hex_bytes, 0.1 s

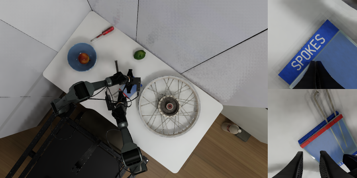R -65 1277 -8, 7 95 30, -15 -28 95, 19. L 3 1341 115, 36 93 -2, -7 1 -100, 0. Camera 1371, 0 100 5, 100 0 0

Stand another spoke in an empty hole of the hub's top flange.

84C8658388517786BBD018027FC7FE7F78077F7FFF
